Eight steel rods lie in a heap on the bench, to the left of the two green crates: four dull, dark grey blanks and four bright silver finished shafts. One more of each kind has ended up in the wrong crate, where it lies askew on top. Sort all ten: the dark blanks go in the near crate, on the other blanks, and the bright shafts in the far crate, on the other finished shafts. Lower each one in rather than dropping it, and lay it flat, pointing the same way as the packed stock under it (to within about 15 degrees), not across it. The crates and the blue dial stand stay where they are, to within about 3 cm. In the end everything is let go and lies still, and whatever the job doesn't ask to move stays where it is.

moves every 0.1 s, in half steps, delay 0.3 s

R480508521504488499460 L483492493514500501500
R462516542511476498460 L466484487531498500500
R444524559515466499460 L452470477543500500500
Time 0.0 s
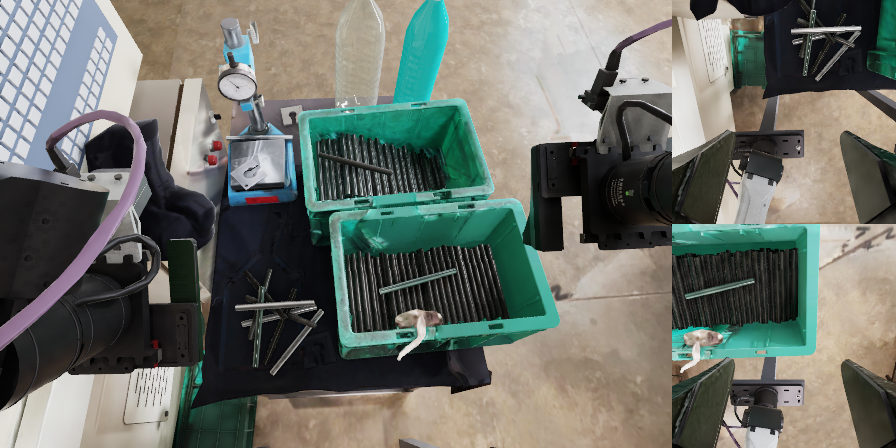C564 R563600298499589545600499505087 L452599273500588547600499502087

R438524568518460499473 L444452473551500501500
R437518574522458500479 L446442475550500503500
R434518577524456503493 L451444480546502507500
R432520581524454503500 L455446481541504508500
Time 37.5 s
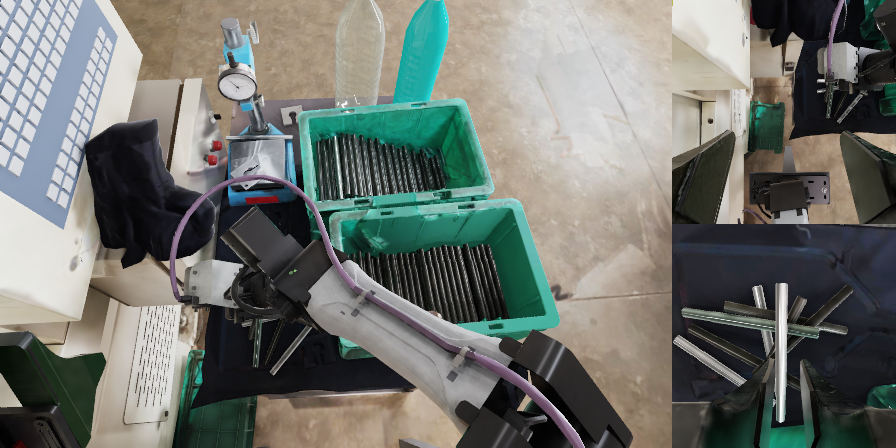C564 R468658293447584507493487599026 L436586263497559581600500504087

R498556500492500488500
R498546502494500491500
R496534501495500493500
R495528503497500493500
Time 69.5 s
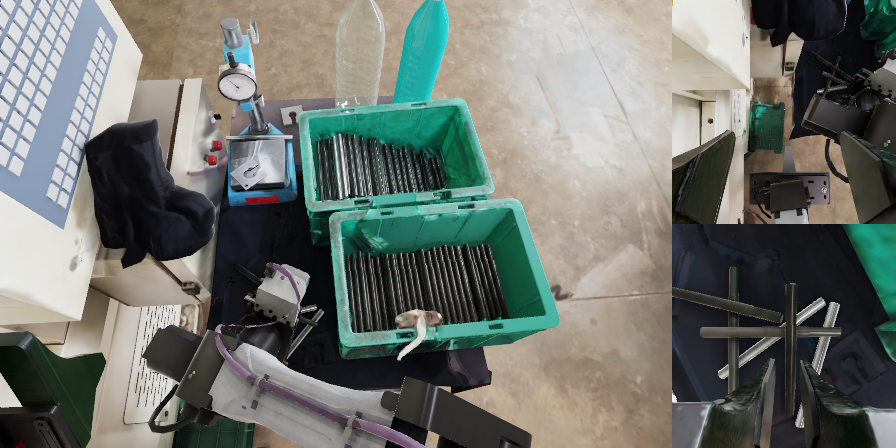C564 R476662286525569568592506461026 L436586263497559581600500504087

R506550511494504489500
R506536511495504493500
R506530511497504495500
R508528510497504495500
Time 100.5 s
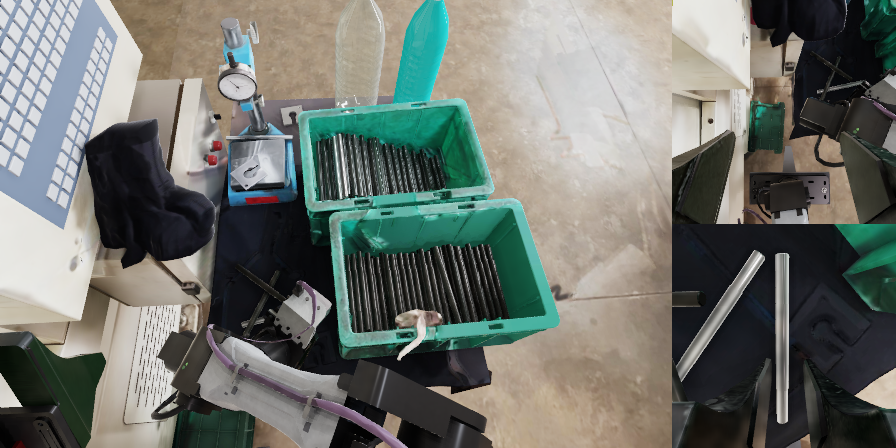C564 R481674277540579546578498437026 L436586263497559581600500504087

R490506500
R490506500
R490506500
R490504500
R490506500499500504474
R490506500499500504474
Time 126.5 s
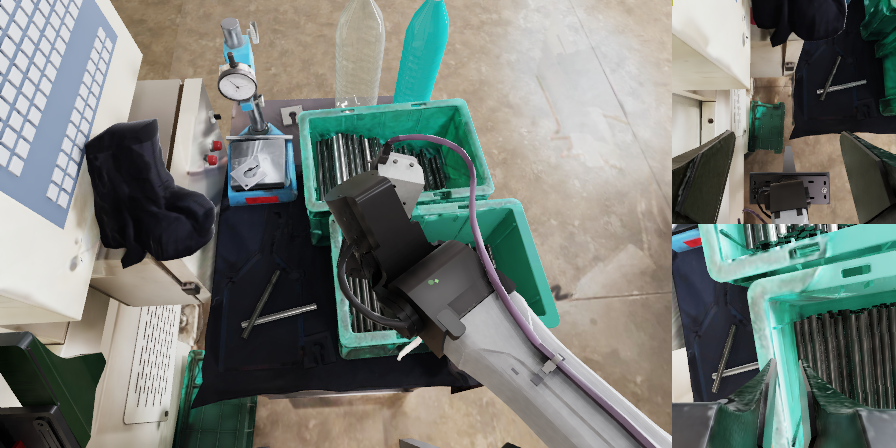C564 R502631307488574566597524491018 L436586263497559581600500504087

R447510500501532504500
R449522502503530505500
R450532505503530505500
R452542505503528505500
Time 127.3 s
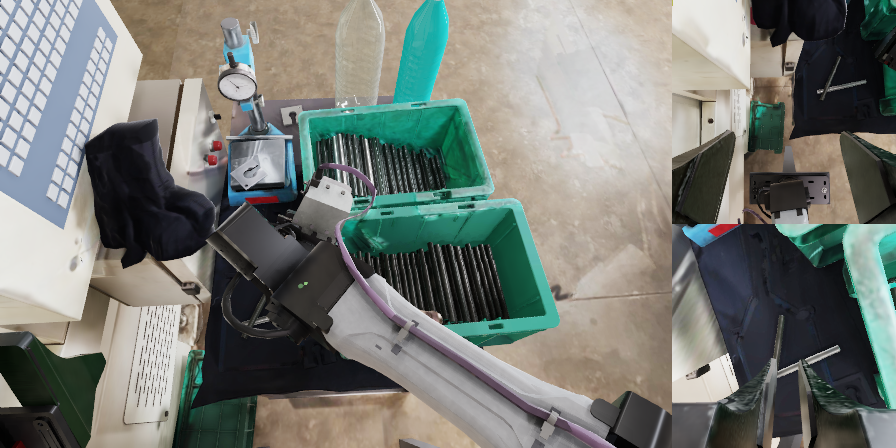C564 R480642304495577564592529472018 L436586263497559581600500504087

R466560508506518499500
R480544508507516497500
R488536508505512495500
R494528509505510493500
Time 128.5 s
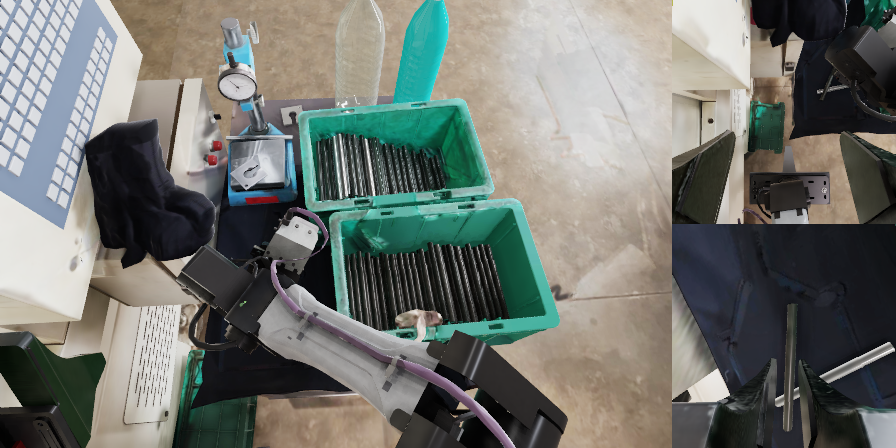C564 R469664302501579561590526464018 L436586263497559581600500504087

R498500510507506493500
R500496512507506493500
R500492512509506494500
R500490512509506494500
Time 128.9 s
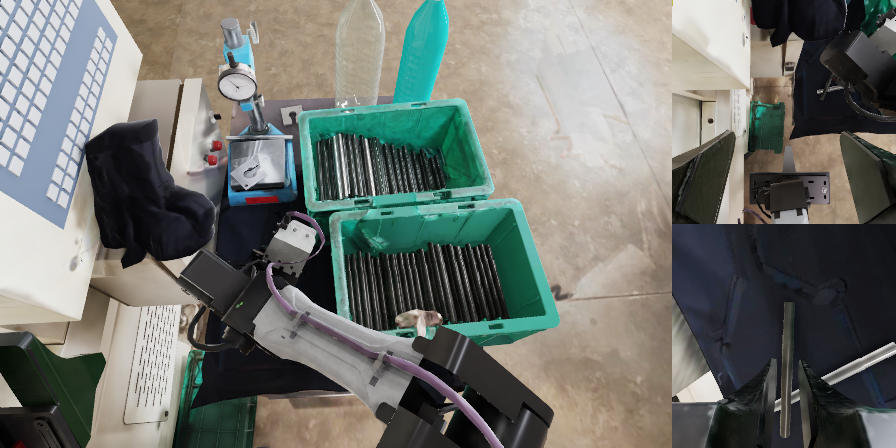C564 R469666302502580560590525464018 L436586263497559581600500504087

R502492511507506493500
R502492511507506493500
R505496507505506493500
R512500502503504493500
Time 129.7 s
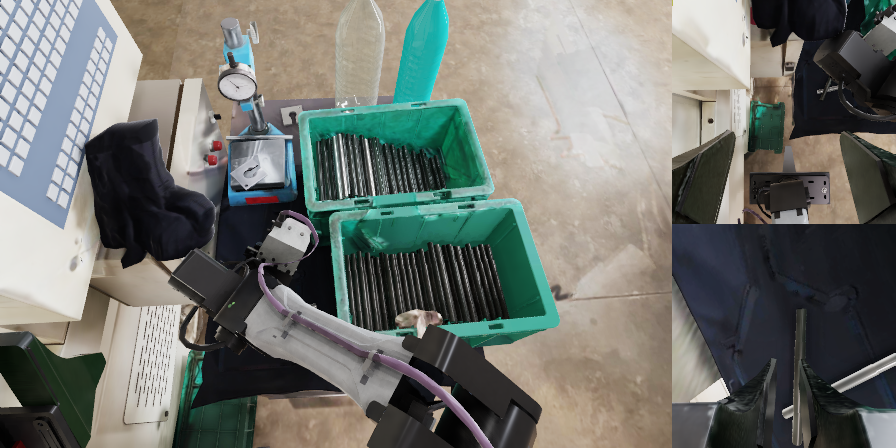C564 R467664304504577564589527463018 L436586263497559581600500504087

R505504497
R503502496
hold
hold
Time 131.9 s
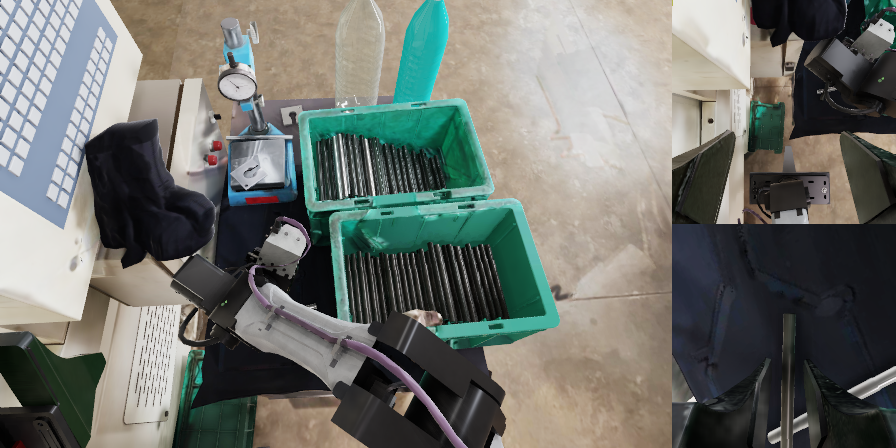C564 R468673304510579561591518462026 L436586263497559581600500504087

R498502498500500502491
R498502498500500502491
R498502498500498502491
R502486498501500504491
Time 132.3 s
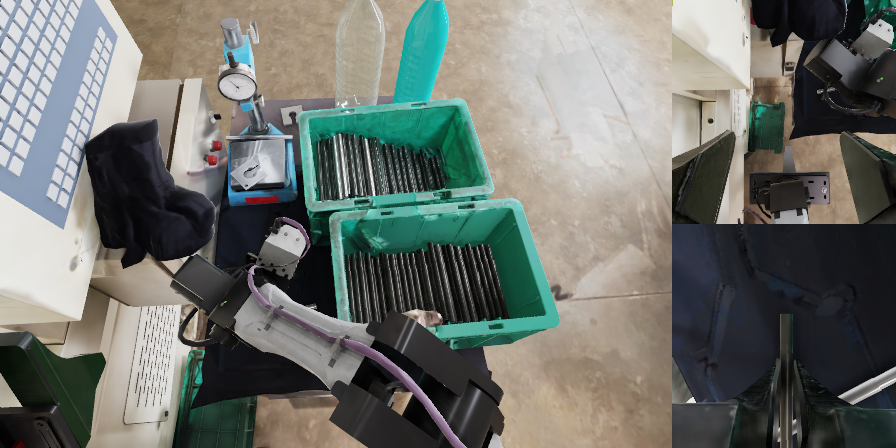C564 R468673304510579561591518462010 L436586263497559581600500504087

R506468499503500507491
R511442498506500511491
R513414498509502518491
R507416503511502518491
R500424510511502516491
R502446511510502510491
R506462509507502505491
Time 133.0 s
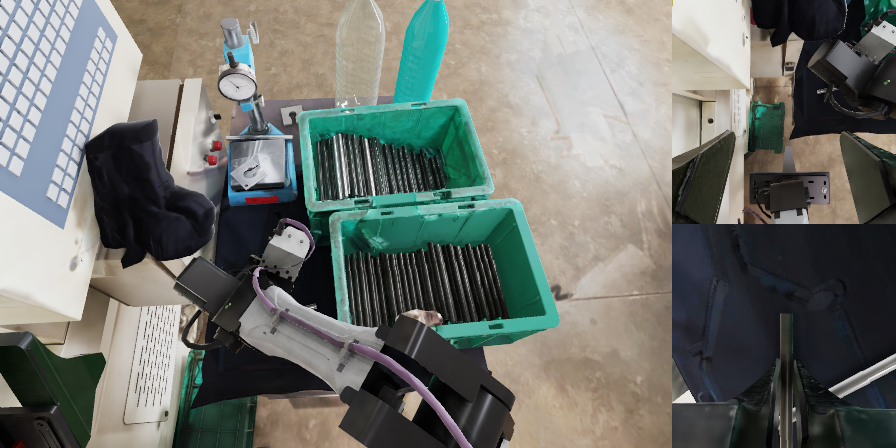C564 R469669302507579561590521463010 L436586263497559581600500504087

R506464509507502505491
R506464509507502505491
R506466509507502505491
R505470507505502505491
R503484507
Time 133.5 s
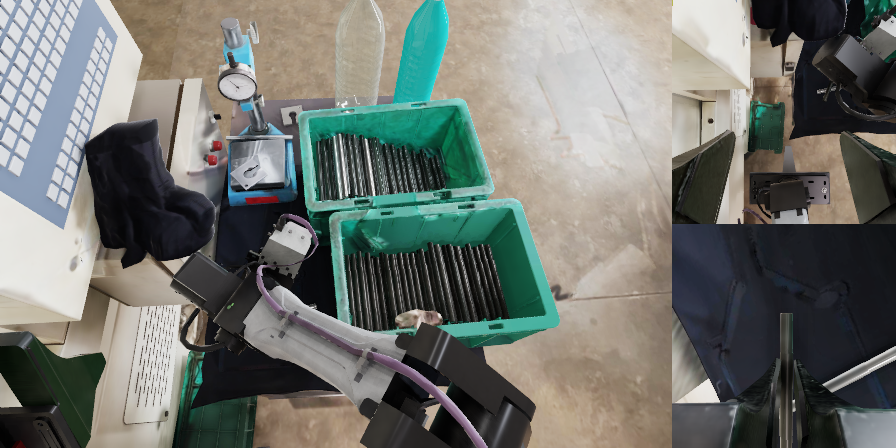C564 R468666302505578562590523463010 L436586263497559581600500504087

R504498503
R506504503
R506506503
R504504503
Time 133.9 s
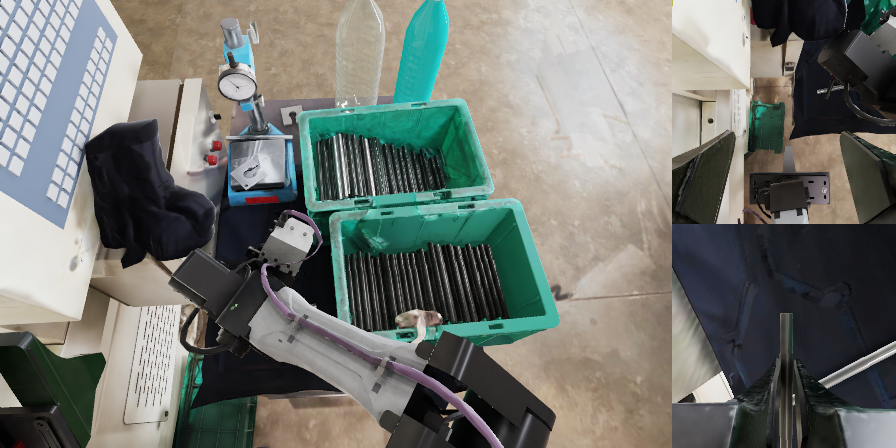C564 R468662303503577564589527463010 L436586263497559581600500504087

R504504503
R504504503
R504504503
R504504503
R502504502
R502504502
R502504500
R500504500
R500504500
R500504500
R500504500
R500504500
R513476498503496496491
R523448498503492493491
R541410498506486489491
R553370498509480487491
R560346503512476490491
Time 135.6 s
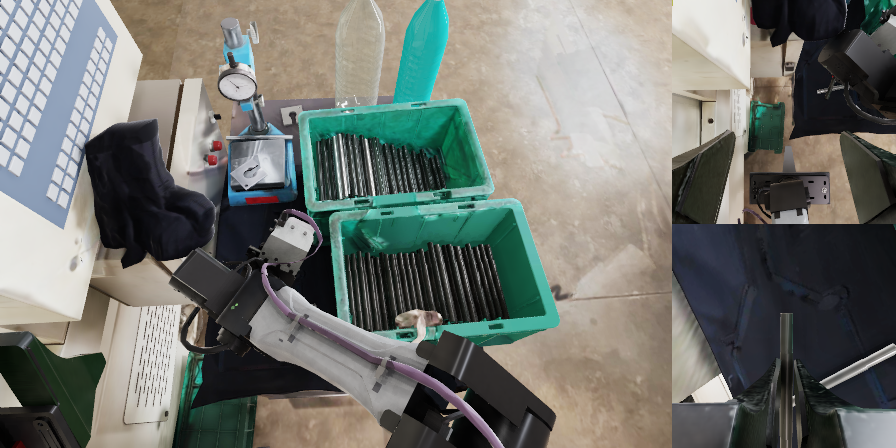C564 R469662303504577564590525465010 L436586263497559581600500504087

R566342506512474488491
R575356512513472486491
R580368517513470486491
R583394516512470488491
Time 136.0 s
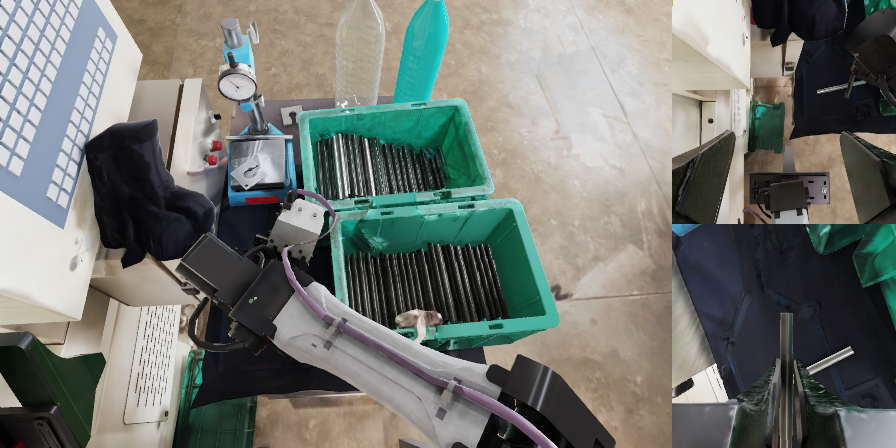C564 R478645304503574567594520474010 L436586263497559581600500504087

R577416513510468492491
R570440507507468493491
R566460506505468497491
R559464511508468500491
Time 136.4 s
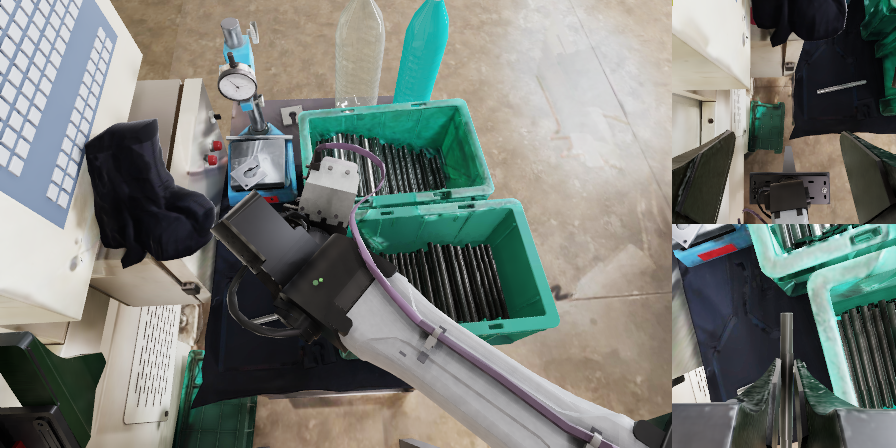C564 R493628308502569572598513484010 L436586263497559581600500504087

R554460516511466504491
R549454520515464507491
R547452523519464510491
R544452527521462508491
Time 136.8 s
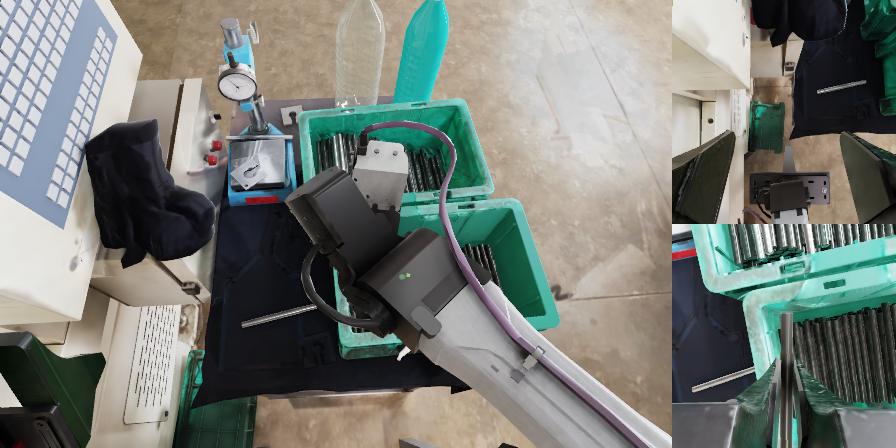C564 R510626309502571571600505493010 L436586263497559581600500504087

R543454529525462509491
R539452532527462509491
R540456534533470510491
R540456538537478509491
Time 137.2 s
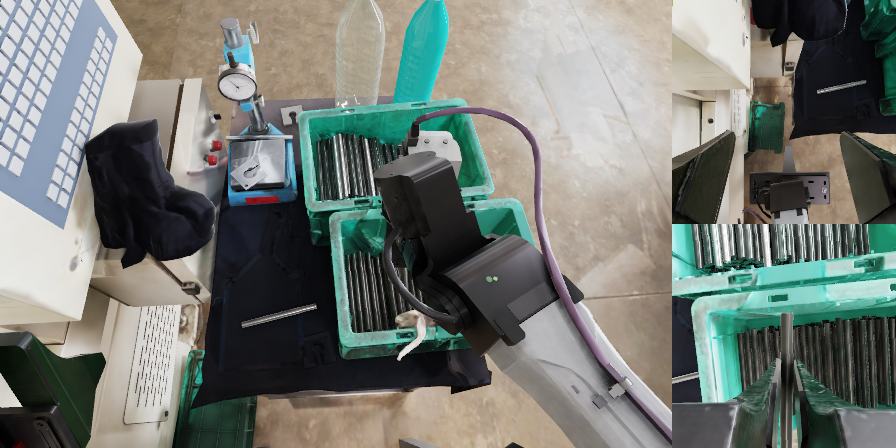C564 R525624311497570572600503502010 L436586263497559581600500504087

R539458540541484510491
R521482530537488509491
R505504517535492511491
R493520507531494510491
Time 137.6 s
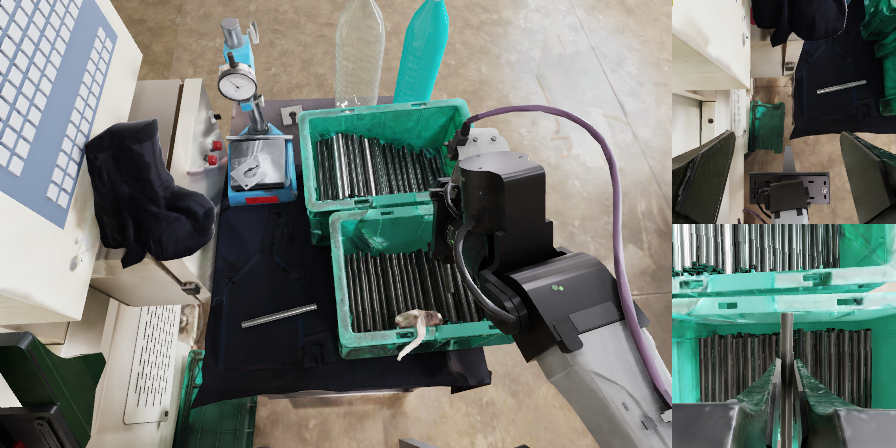C564 R538626313495566575600501505010 L436586263497559581600500504087

R480524508522492510491
R471520515519490510491
R464522518517490509491
R462530515509488508491
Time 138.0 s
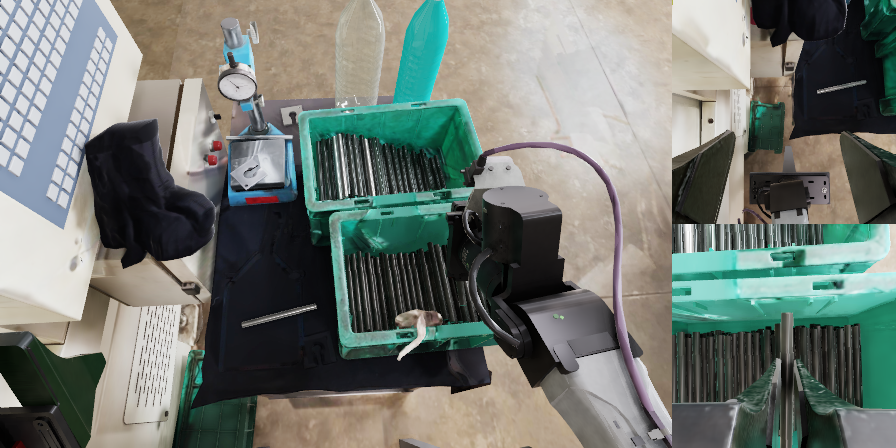C564 R543637309497565576600500504010 L436586263497559581600500504087

R463534513503488507491
R466522518503490507491
R467518522503492507491
R469512525505492507491
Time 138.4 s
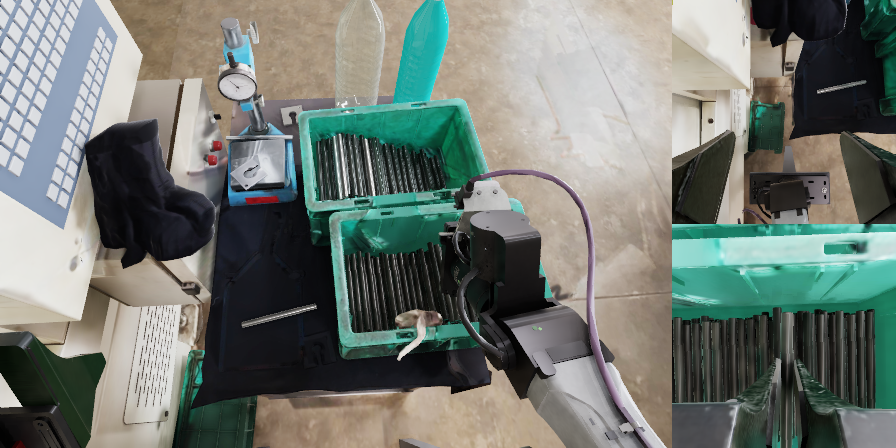C564 R542647307497569573600499505010 L436586263497559581600500504087

R471512525505492507491
R473506523505494507491
R473502523507494507491
R473500523506494509491
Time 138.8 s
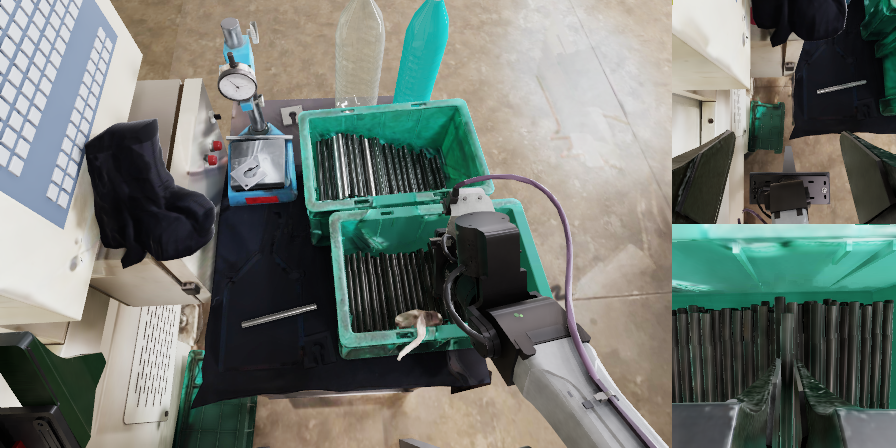C564 R542653307497574568600498506010 L436586263497559581600500504087

R474504521505494507491
R474506518503494507491
R475512514501494506491
R476518510497492506491
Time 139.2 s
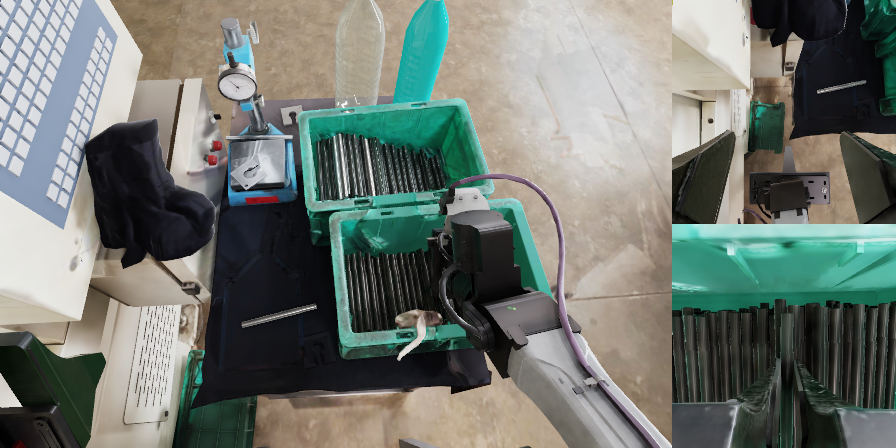C564 R541654308498573568600498506010 L436586263497559581600500504087

R477518506495492505491
R475518501495492507491
R476518499495492507491
R476518497495492507491
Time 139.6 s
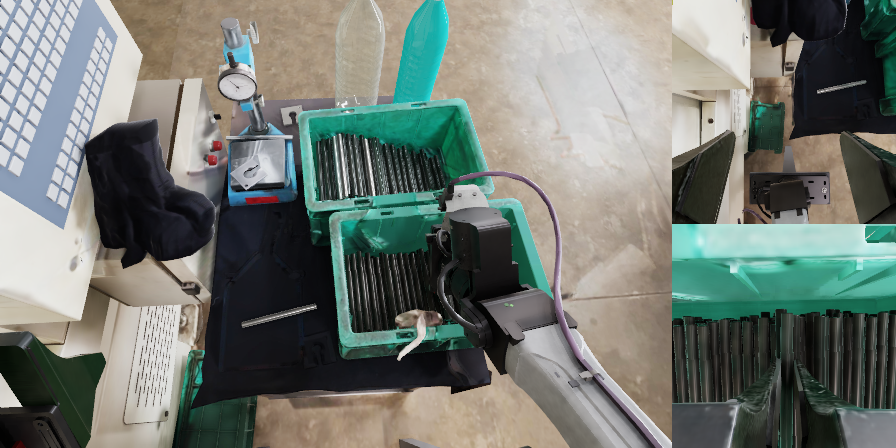C564 R541654310498573569600498506010 L436586263497559581600500504087

R476518497495492507491
R476518497495492507491
R476518497495492507491
R476518497495492507491
R464526495492490509514
R454534493490486512508
R454522493493486513506
R465508489497488514500
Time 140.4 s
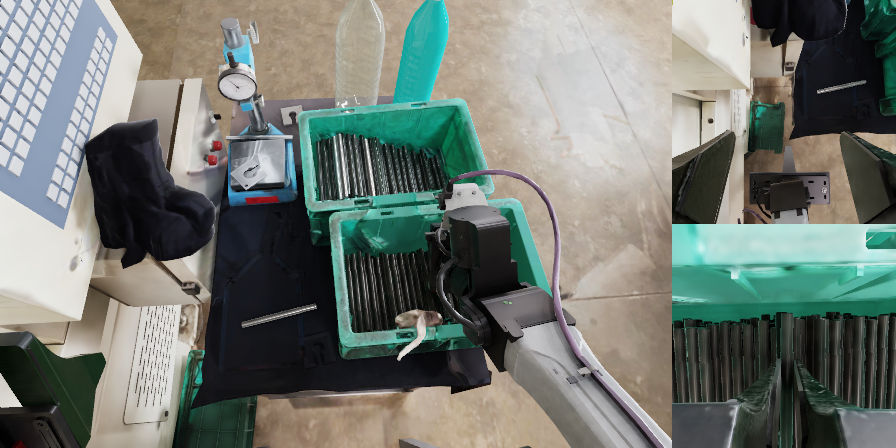C564 R540654310497572569600498506015 L436586263497559581600500504087

R453482489493480513500
R440456493491470513500
R417434488490456510500
R398414491494444509500
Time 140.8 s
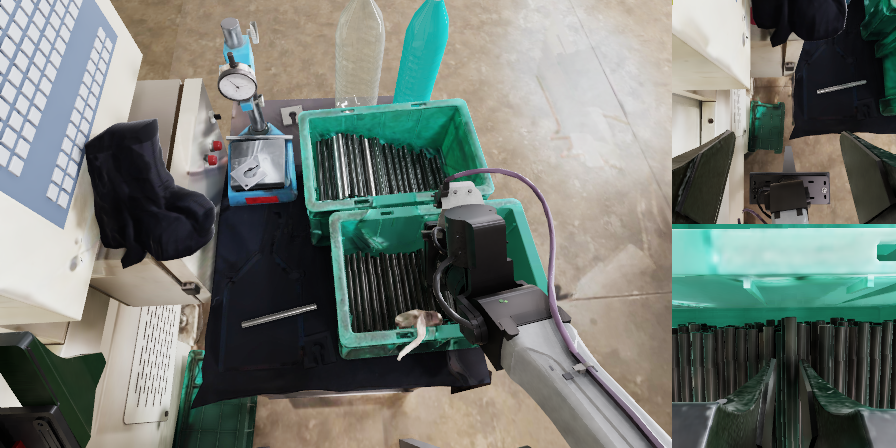C564 R539654311496573569600498508018 L436586263497559581600500504087

R392422481495438507500
R393438472493436505500
R395452466491436502500
R393456463492434500500
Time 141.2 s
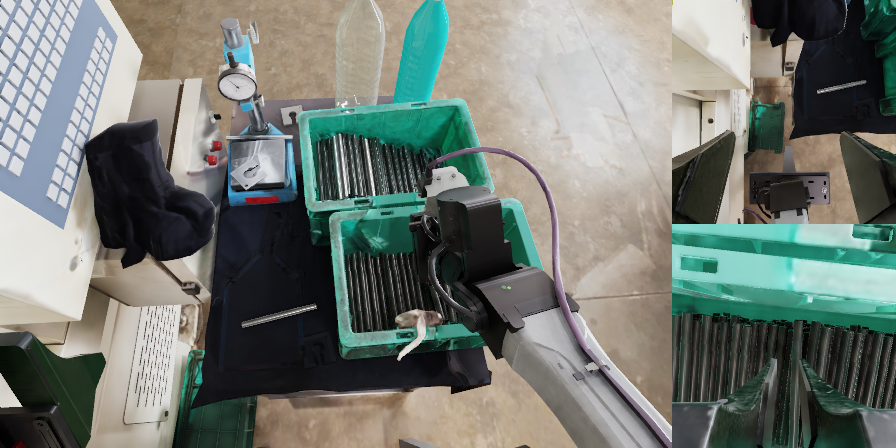C564 R530644311484574565597499526018 L436586263497559581600500504087

R393456463494434501500
R393454463495434503500
R393458463497432504500
R391462463499432504500
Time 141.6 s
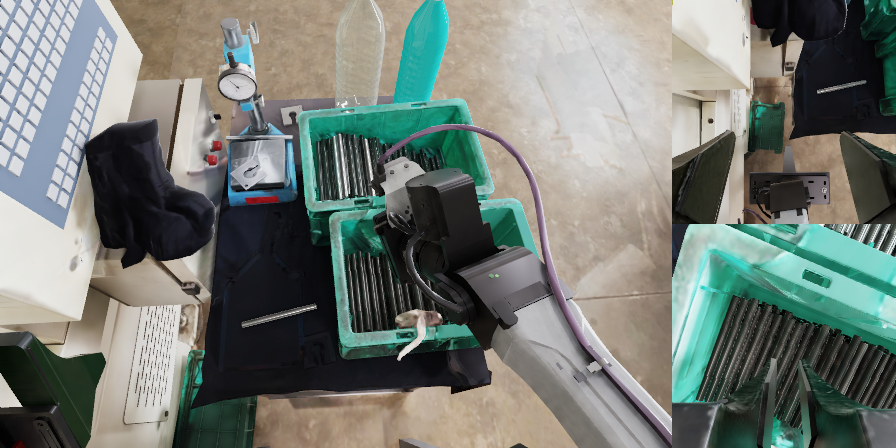C564 R517637307469577556586497551018 L436586263497559581600500504087

R391470461499432504500
R391476461499432506500
R393484463501434506500
R395490464503434507500
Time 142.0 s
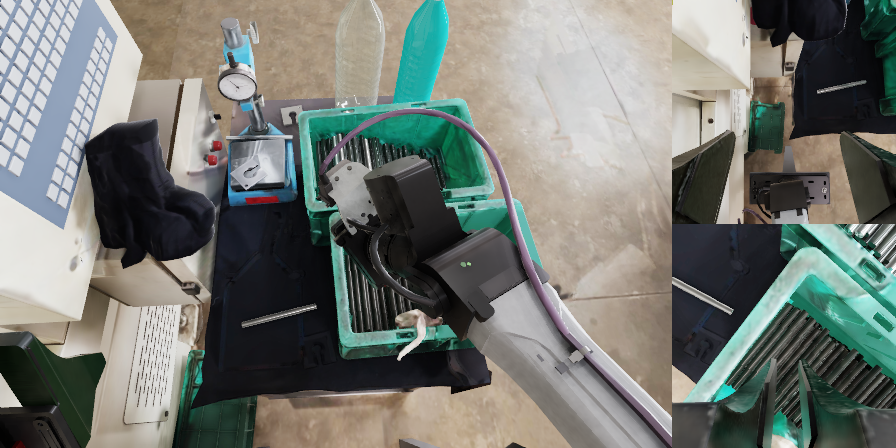C564 R504633303457579545567495574018 L436586263497559581600500504087

R397502462504432509500
R399510463504432509500
R401520465504432509500
R398526468506432511500
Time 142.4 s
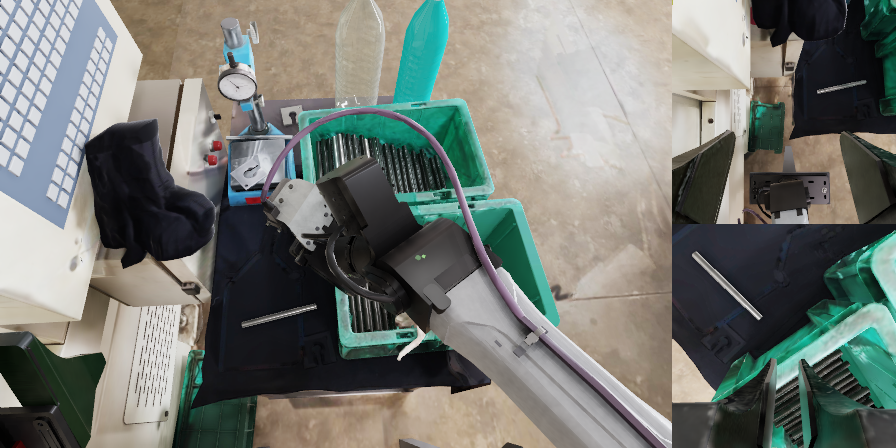C564 R492634299449580532544493590018 L436586263497559581600500504087

R400530471507432516500
R401532475509432518500
R403540475507434518500
R408548472505436517500
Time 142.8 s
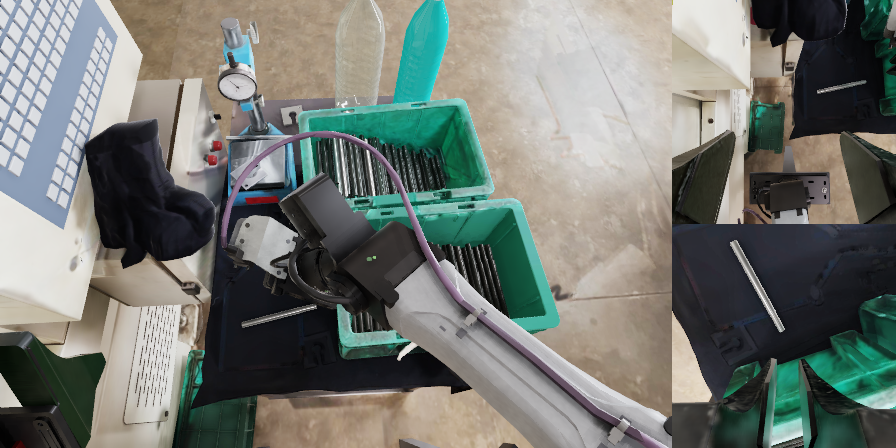C564 R483643294446583515516493598018 L436586263497559581600500504087

R425530478503450517500
R432526481501458518500
R440522484499464518500
R440528483497466516500
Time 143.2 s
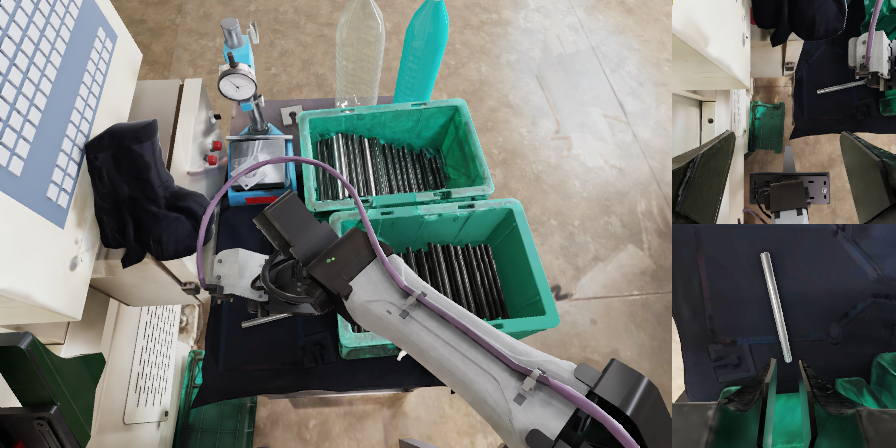C564 R476654291446584501491492599018 L436586263497559581600500504087

R445518481497472516500
R446510484495478515500
R450504486495484517500
R451506489493486515500
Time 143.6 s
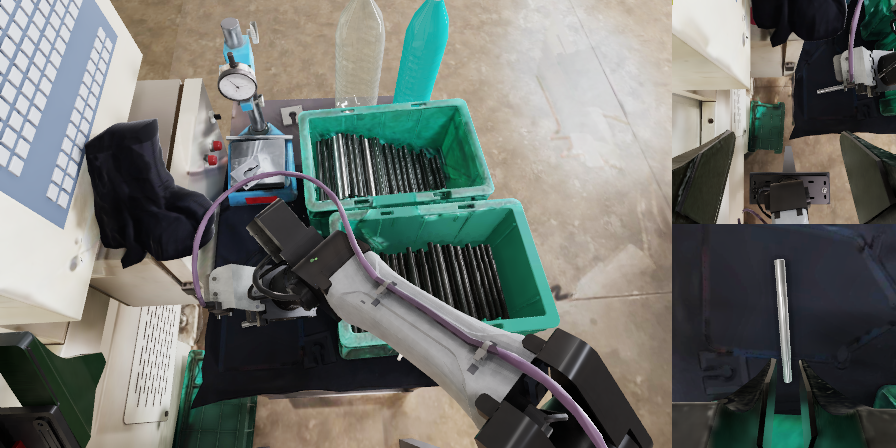C564 R474661290447585494479494598018 L436586263497559581600500504087

R454506487493488515500
R454504487493488515500
R454500487493488515500
R454502487493488515500
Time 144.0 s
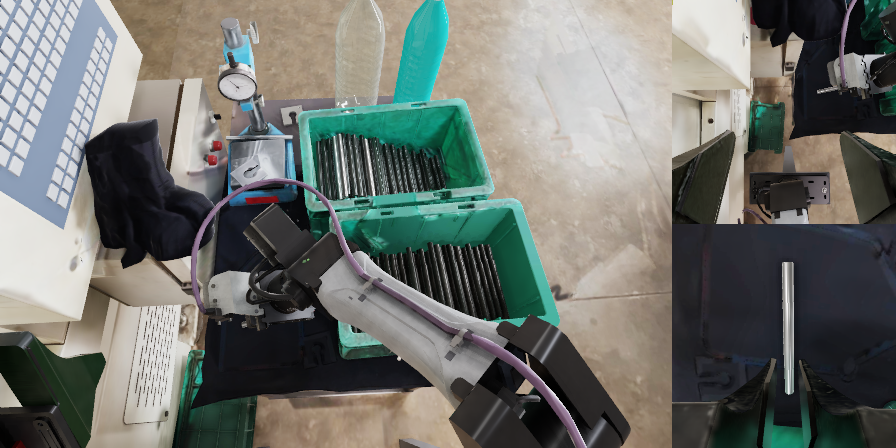C564 R474664290449585492477495597018 L436586263497559581600500504087

R452502487493488515500
R454496487493488517500
R453490489495490517500
R453484489497490518500
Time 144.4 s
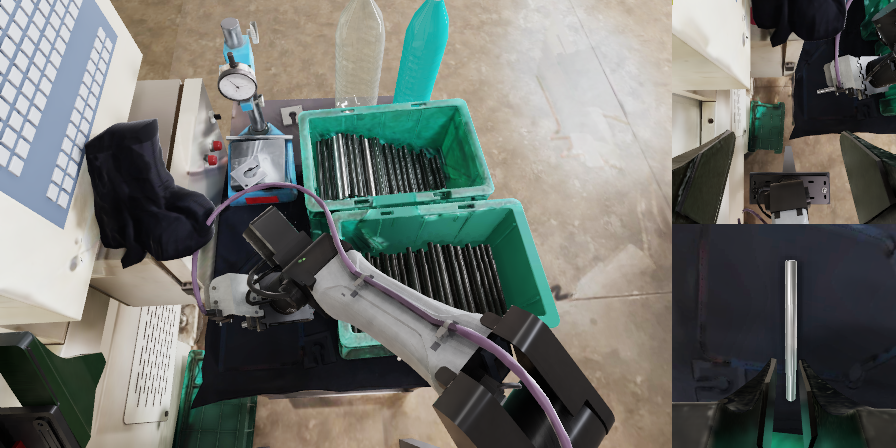C564 R474667290450586490476497597018 L436586263497559581600500504087

R453484489497490518500
R453484489497490518500
R455484489497490518500
R461486491495492515500
R473492491496494511500
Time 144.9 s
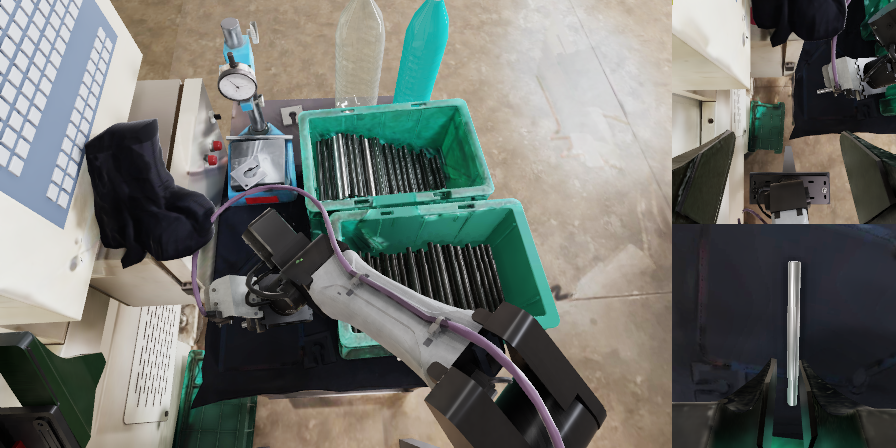C564 R472668289450586489475498597018 L436586263497559581600500504087

R487496493497496507500
R495498495
hold
hold
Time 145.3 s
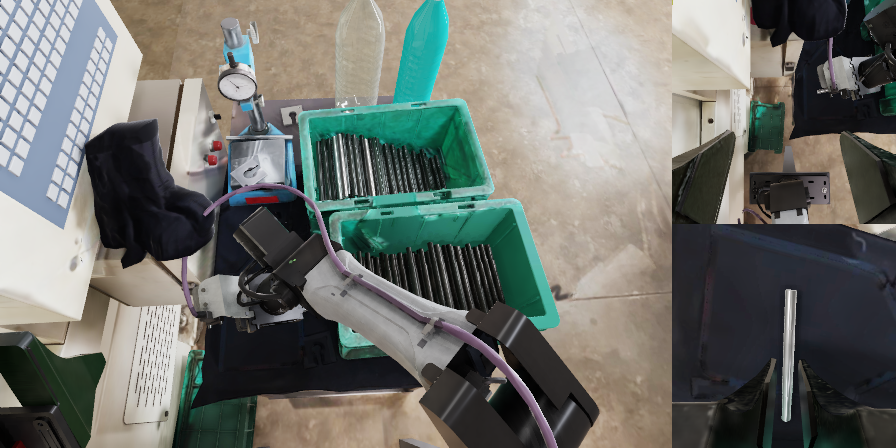C564 R468666289445582487472497596018 L436586263497559581600500504087

R504502499
R504502501
R504502501
R504502499
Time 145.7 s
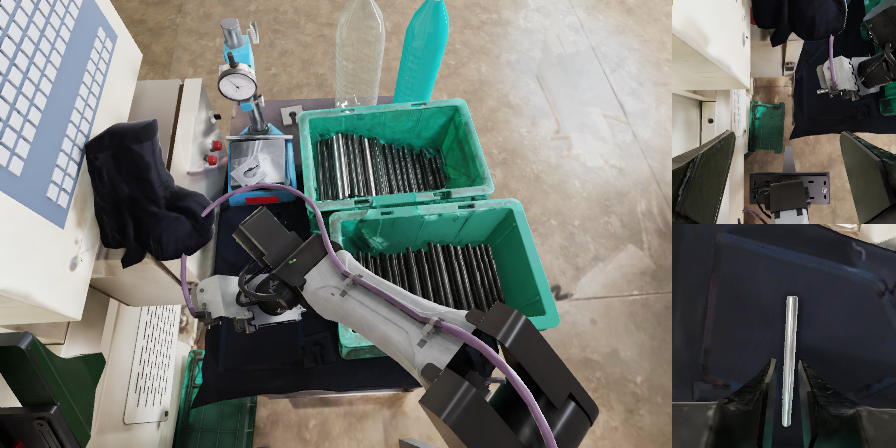C564 R467666288444582486471497596018 L436586263497559581600500504087

R504502499
R504502499
R504502501
R504502499
R504502499
R504502499
R504502499
R504502499
R504502499
R503522505495502495509
R502542509493502493509
R502550509492502490506
R499546508492502490500
R494526511497502495500
R500500500500500500500
R500500500
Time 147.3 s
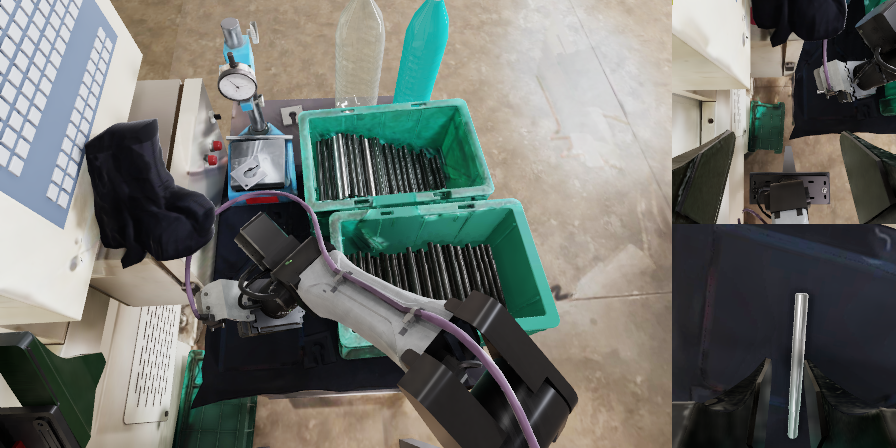C564 R468672287448583482471502596026 L436586263497559581600500504087

R500492502
R500492502
R500496502
R500498502
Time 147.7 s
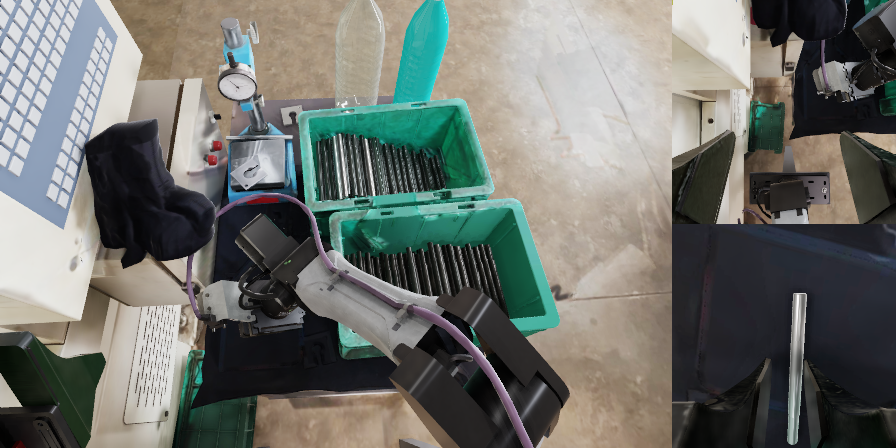C564 R468673287448584482471503596026 L436586263497559581600500504087

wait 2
R500496502500500500474
R500496502500500500474
R500496502500500500487
R500496502500500500490
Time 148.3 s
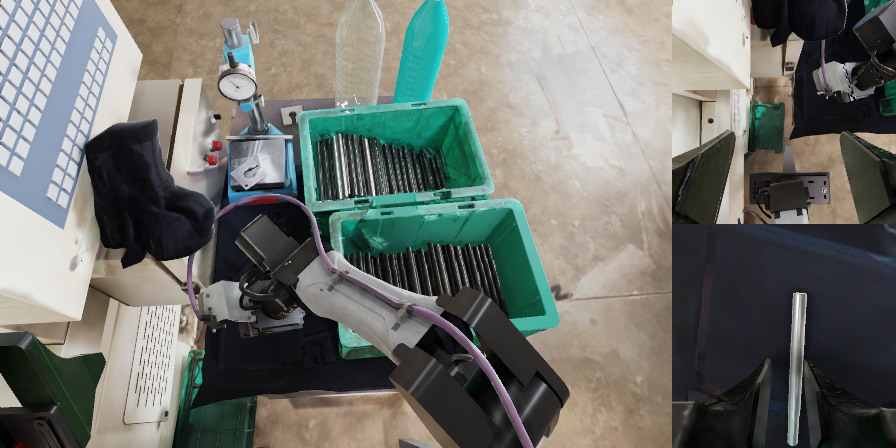C564 R468673287448583482471503596013 L436586263497559581600500504087

R500496500500500500490
R500496502500500500490
R496484509502502502490
R490470519505502505490
R489442516510502510490
R487414516515502515490
R490420512515502515490
R492434511512502512490
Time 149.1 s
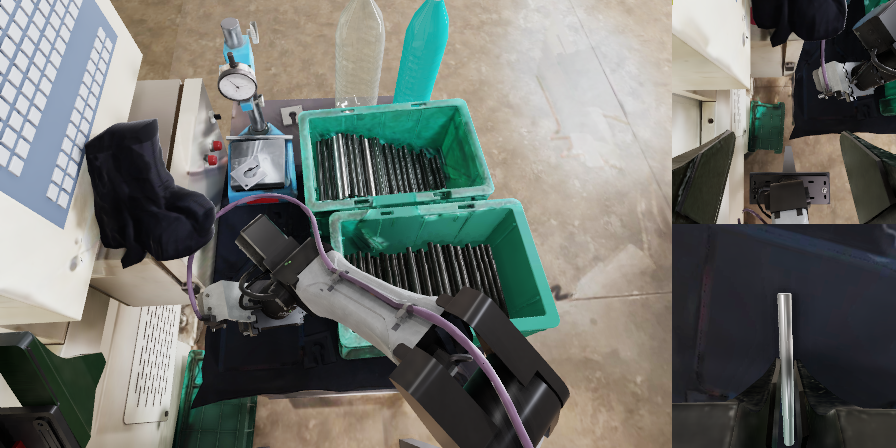C564 R468673288448583482471502596010 L436586263497559581600500504087

R497462506507502507490
R502484502
R502486500
R502486500
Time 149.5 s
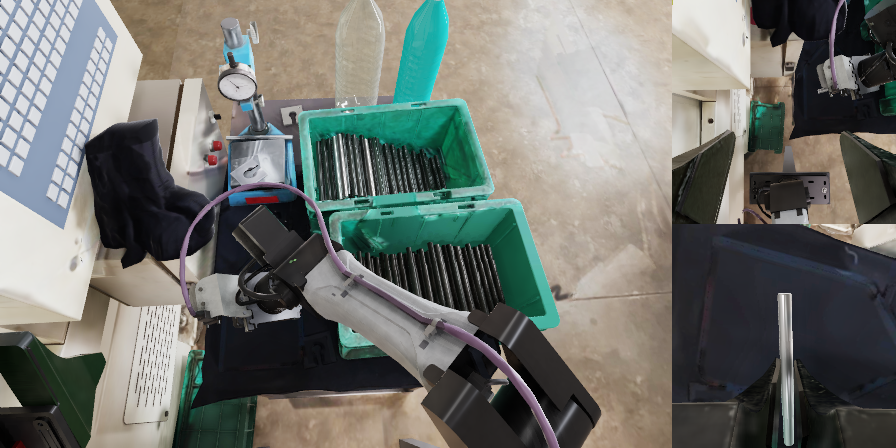C564 R466664289443581487471495596010 L436586263497559581600500504087

R502486500
R502488500
R502490500
R502496500
hold
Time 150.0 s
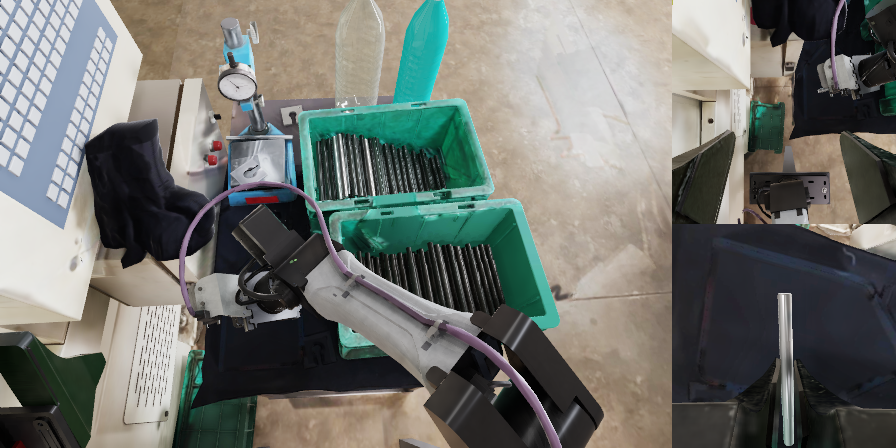C564 R466663289442580488471494596010 L436586263497559581600500504087

R504504499
R504504499
R504504499
R502502498
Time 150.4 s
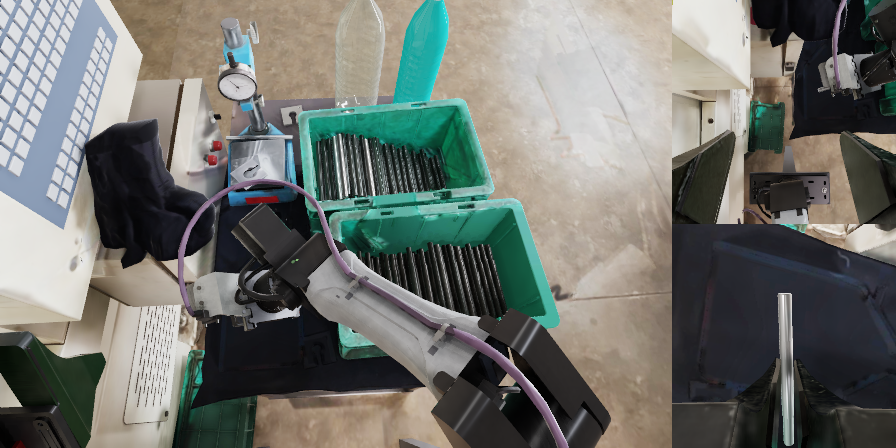C564 R466662289442580488472494596010 L436586263497559581600500504087

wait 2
R502472498500506500490
R504442499500514502490
R504408501503526507490
R501384504506534509490
R500380510510542512490
R503386515508548510490
R503398525507554507490
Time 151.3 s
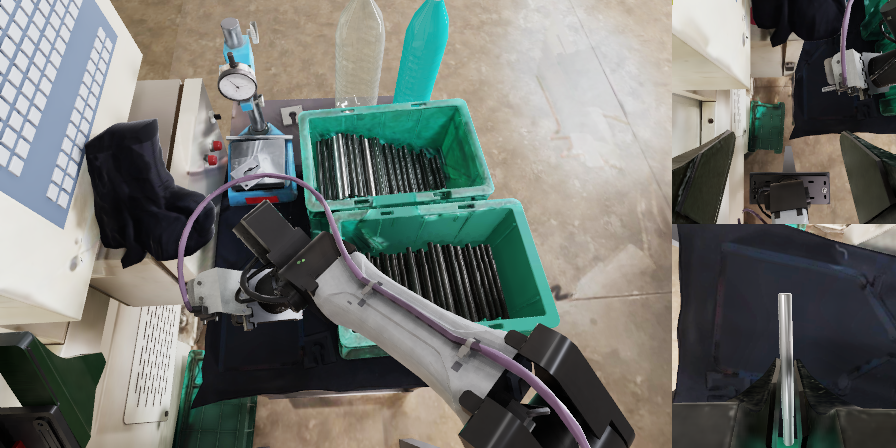C564 R469653288440580494481493598010 L436586263497559581600500504087

R502404531505556505490
R508414546505558505490
R516422556505560505490
R524434568503560505490
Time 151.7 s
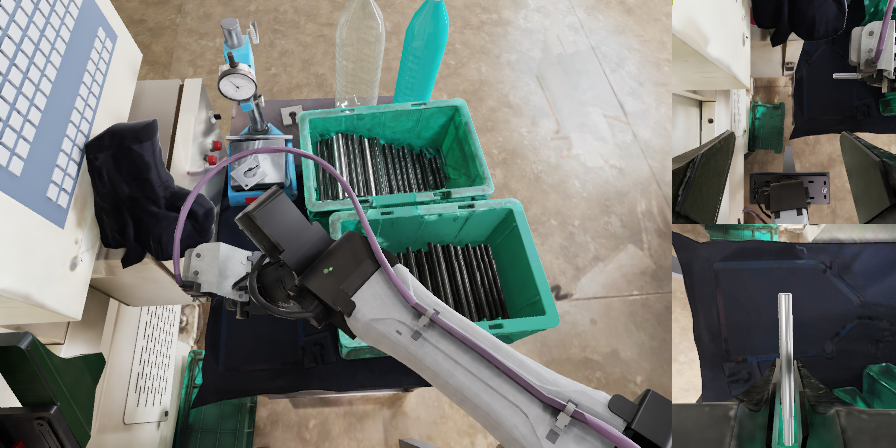C564 R471638291438578511506490599010 L436586263497559581600500504087

R530442577503560505490
R536450590503562505490
R537460595501562504490
R537472597499560504490
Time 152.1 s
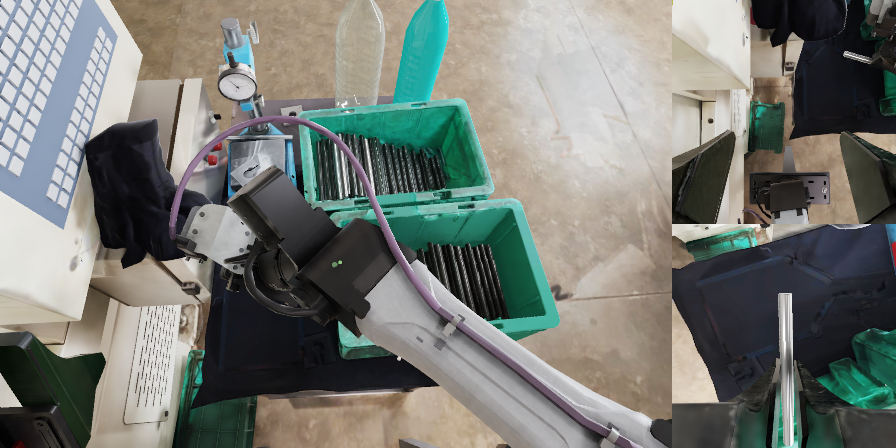C564 R475628298444577529536491593010 L436586263497559581600500504087

R534486600497558504490
R535500602496558501490
R535502602496558501490
R537500603496558501490
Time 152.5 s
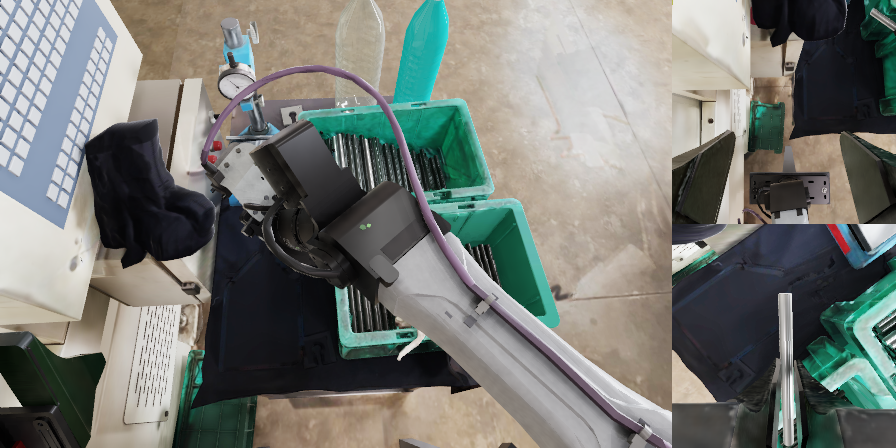C564 R482623309451576542559493581010 L436586263497559581600500504087

R540498601497558504490
R540502601497556504490
R542506600497556504490
R542512600498556502490
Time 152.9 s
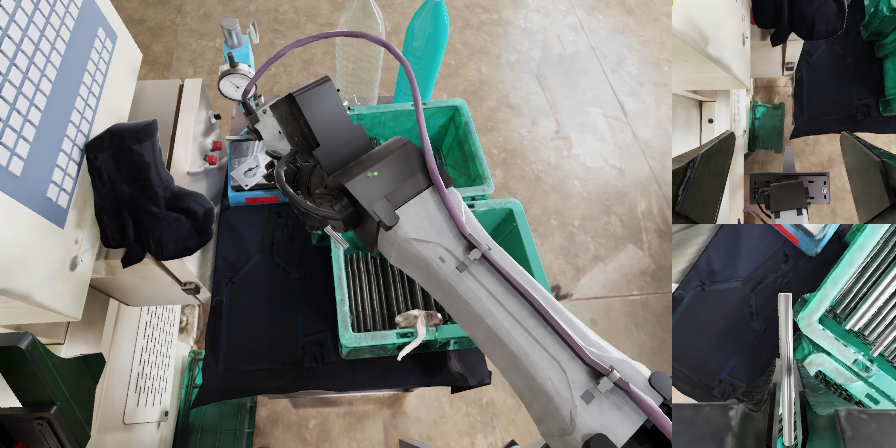C564 R489622323463578551579497561010 L436586263497559581600500504087

R543516598498556502490
R543520598498554502490
R543524598499552504490
R536530600503542505490
